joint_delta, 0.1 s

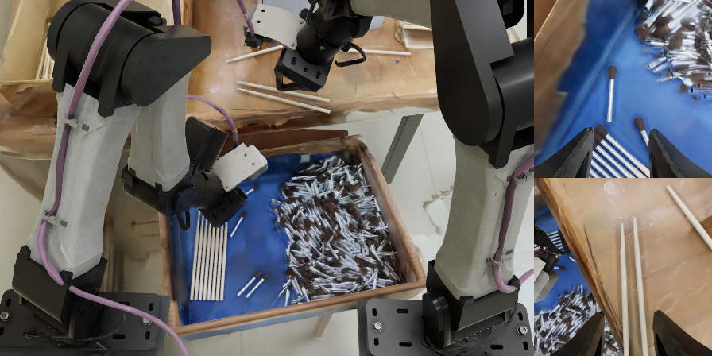R joints 22 111 73 -36 -18 -49, 361 -26 258, 13 39 -91, 96 -28 2, 31. L joints -29 133 26 45 10 19, 248 58 71, 32 -38 -86, -77 -64 -1, 36. Camera -130 -11 906, 44 1 -90, 3 -100 0

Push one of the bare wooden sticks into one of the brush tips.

R506520490511488499499 L505533516521510509501
